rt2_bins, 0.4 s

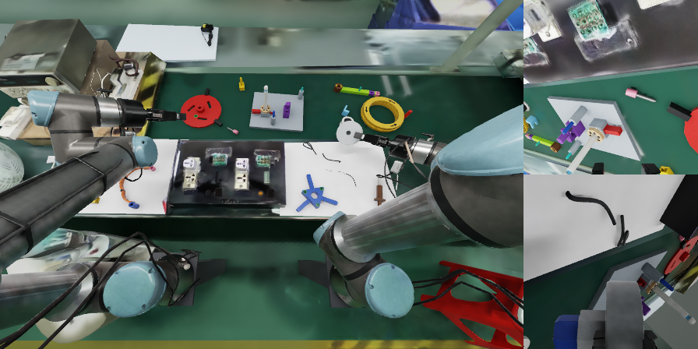R 491 -361 127, 56 73 -40, -36 64 68, 27. L 497 274 225, 43 -66 -62, 44 75 -49, 30. Camera 76 1 753, 38 0 -93, 1 -100 0

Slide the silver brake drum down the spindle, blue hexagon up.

0 134 157 128 86 100 166 255 128 128 128 128 128 128 164
